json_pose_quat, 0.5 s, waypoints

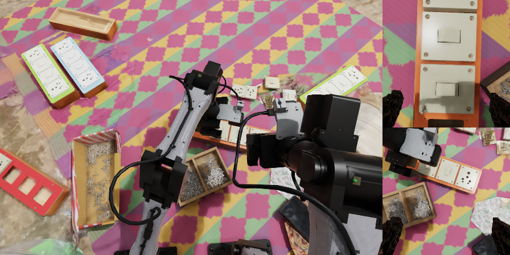R 275 -194 296, 44 1 -90, 0 -100 -1, 94. L 409 -123 95, -14 -41 -90, -95 31 1, 91. Camera 145 -1 764, 36 -3 -93, -7 -100 0
{"right": {"position": [0.275, -0.194, 0.296], "rotation": [0.007, -0.974, -0.001, -0.227], "gripper": 0.094}, "left": {"position": [0.409, -0.123, 0.095], "rotation": [0.185, 0.575, -0.787, 0.128], "gripper": 0.091}}

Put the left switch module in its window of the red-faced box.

{"left": {"position": [0.408, -0.121, 0.074], "rotation": [0.184, 0.579, -0.785, 0.124]}}
